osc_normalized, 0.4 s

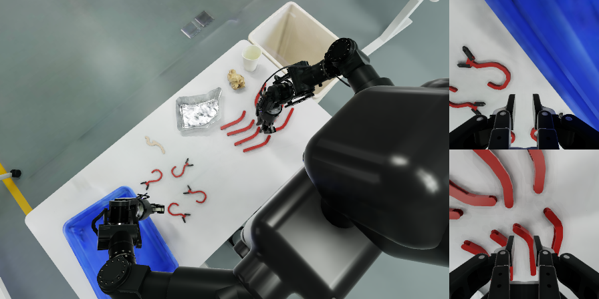R 300 -200 48, 0 18 -98, -92 38 6, 29. L 334 312 71, -1 -19 -98, 71 69 -15, 23. Camera 112 169 1121, 19 -18 -96, -67 -74 0

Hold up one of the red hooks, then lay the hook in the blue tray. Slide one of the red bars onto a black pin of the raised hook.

[-0.040, -0.006, -0.020, -0.218, 0.000, 0.281, 0.34, -0.043, -0.002, -0.040, 0.136, 0.006, -0.314, 0.49]
